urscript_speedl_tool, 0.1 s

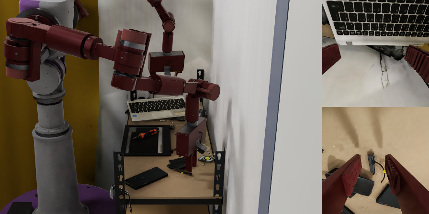R 106 823 1492, 0 100 0, -44 0 -90, 32. L 17 745 2160, -6 97 23, -98 -1 -22, 92. Camera 866, 0 37 93, 100 0 0

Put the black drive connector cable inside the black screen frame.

speedl(in_tool([-0.010, -0.004, 0.022, 0.02, 0.01, -0.33]), a=5) # right
rq_move(166) # right
speedl(in_tool([0.000, 0.000, 0.000, 0.00, 0.00, 0.00]), a=5) # left
rq_move(0) # left
